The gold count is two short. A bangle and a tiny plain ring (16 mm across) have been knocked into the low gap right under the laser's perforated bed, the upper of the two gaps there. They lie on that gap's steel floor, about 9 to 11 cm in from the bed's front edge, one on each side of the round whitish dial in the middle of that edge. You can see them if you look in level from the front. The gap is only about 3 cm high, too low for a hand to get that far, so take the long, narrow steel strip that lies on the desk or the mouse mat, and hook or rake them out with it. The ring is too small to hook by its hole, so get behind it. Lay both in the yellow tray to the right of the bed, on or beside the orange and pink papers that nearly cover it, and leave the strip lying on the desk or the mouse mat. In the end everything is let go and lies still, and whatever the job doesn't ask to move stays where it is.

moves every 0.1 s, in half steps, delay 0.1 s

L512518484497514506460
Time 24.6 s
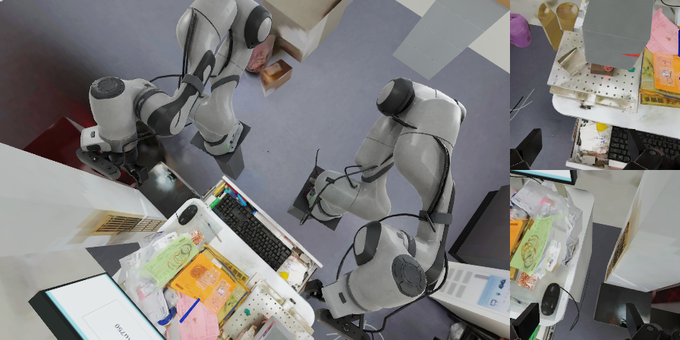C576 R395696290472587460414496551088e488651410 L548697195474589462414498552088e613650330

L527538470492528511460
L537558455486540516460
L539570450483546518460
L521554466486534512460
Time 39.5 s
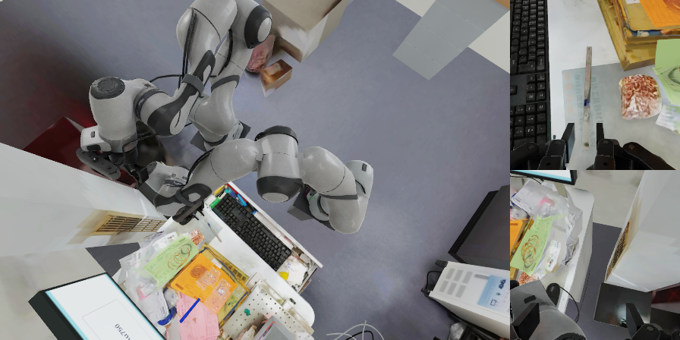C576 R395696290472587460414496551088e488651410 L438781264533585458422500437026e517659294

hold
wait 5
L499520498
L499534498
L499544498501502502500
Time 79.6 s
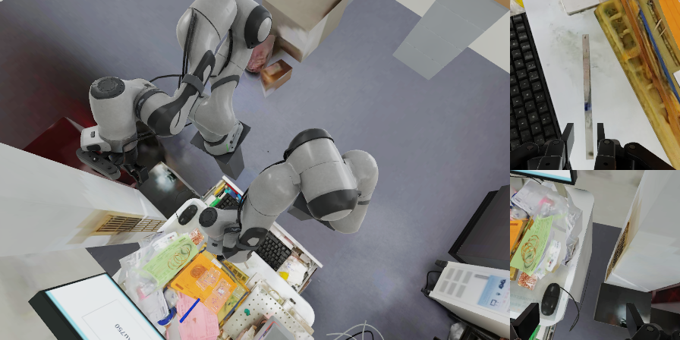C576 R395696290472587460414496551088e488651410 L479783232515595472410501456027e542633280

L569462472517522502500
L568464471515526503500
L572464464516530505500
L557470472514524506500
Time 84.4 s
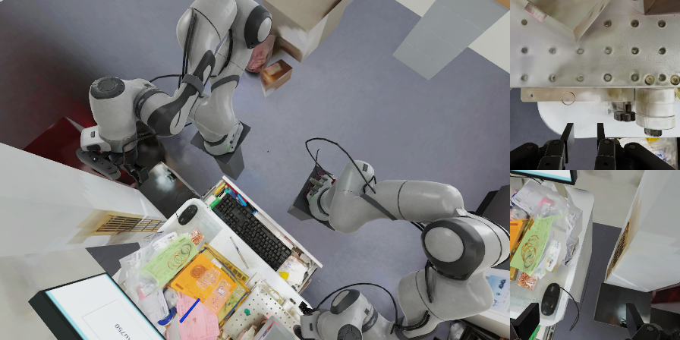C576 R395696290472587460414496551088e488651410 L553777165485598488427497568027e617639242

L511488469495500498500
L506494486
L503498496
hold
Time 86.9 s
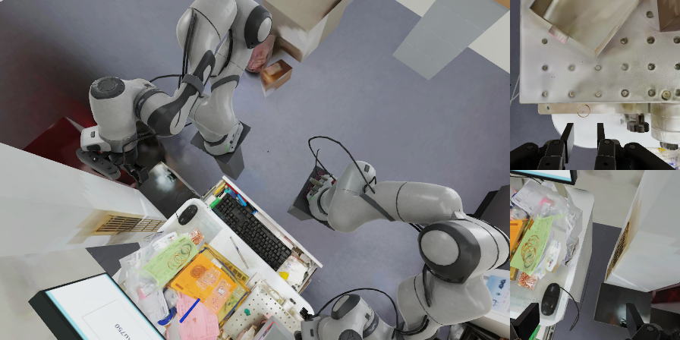C576 R395696290472587460414496551088e488651410 L553777160486598486427500569027e615639240

L488520477
L490524481
L491520482
L491516482
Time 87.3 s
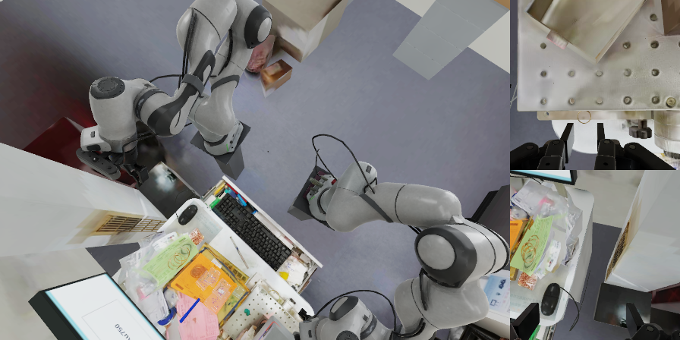C576 R395696290472587460414496551088e488651410 L552778159487598486427500569027e614639238

L492512484
L492510484
L492508484
L492508484
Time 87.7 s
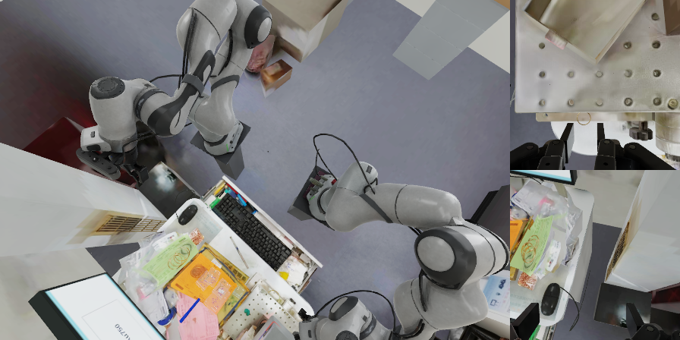C576 R395696290472587460414496551088e488651410 L552779158487598485427500568027e615640237

L493508488
L495508491
L498506496
hold
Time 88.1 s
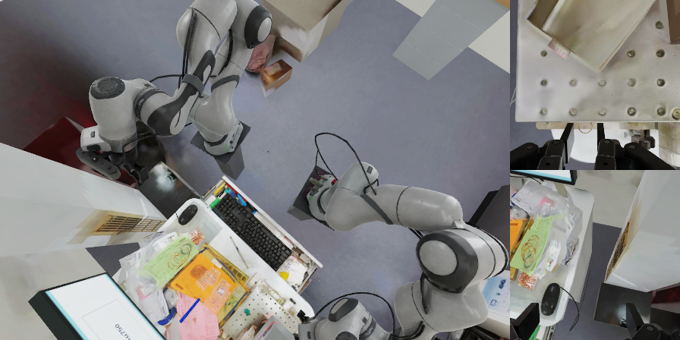C576 R395696290472587460414496551088e488651410 L551780157485598485426499568027e616642236

hold
L505498502
L505498502
L505498502
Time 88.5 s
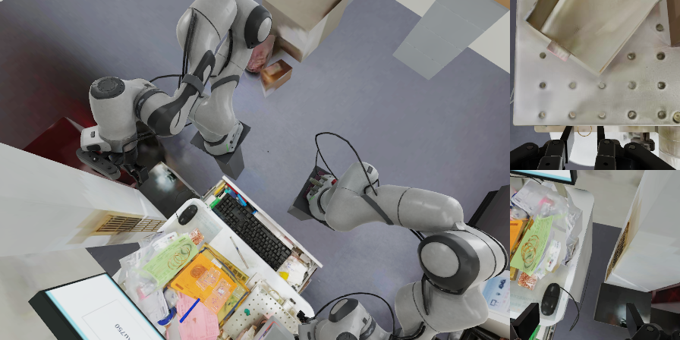C576 R395696290472587460414496551088e488651410 L551780156484598485426499568027e617643235

L504498503
L504496503
L503496501
L503496501
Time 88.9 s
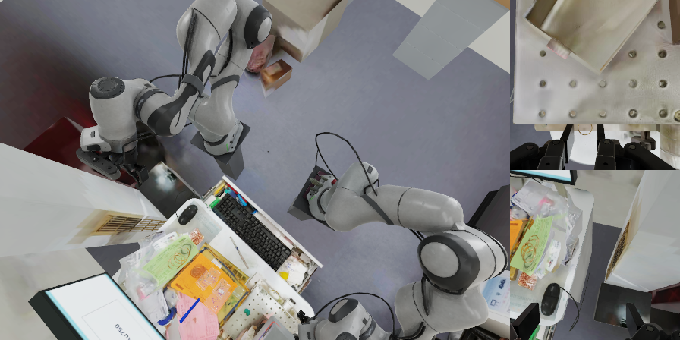C576 R395696290472587460414496551088e488651410 L551780157485598485427499568027e617642235

L503496501
L503498501
L503502501
L501504502
L501508502
L499510503
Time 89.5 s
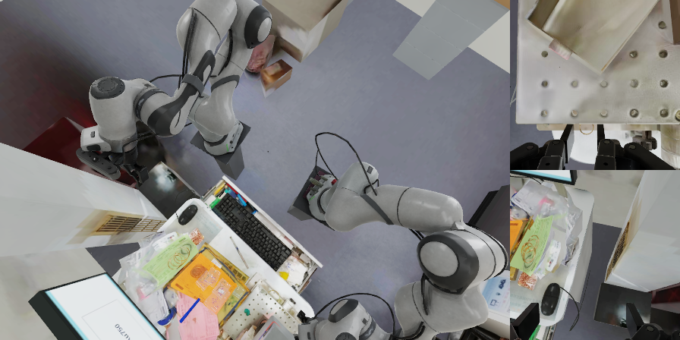C576 R395696290472587460414496551088e488651410 L551780156486598485427500568027e616642235

L501512502
L501512502
L503510501
L503510501
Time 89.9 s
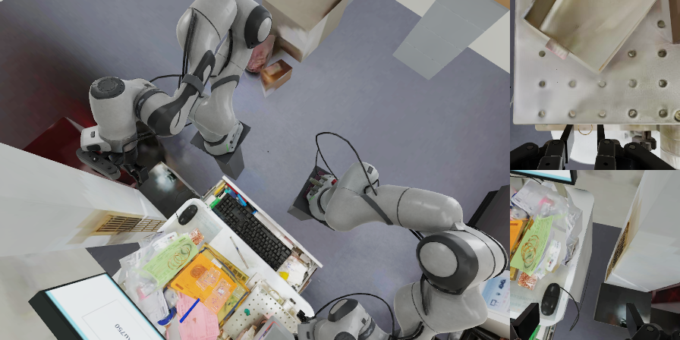C576 R395696290472587460414496551088e488651410 L551780157486598485427500568027e616642235

L503508501
L503508501
L500506500
L497504499
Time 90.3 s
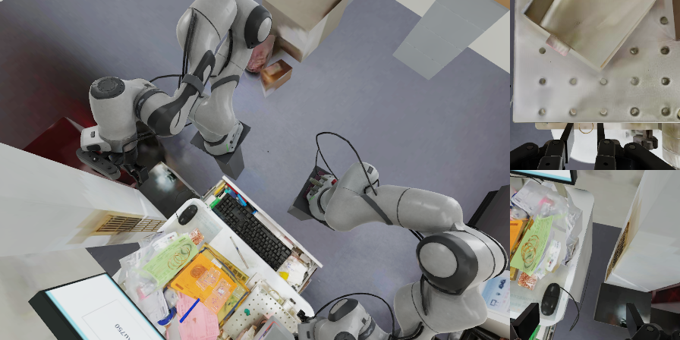C576 R395696290472587460414496551088e488651410 L552781157487598485427500568027e616642235

L497504499
L497504499
L497504499
L497504499
L497504499
L497504499
L497504499
L497504499
L497504499499500503488
L497504499499500503488
L496504502499500503491
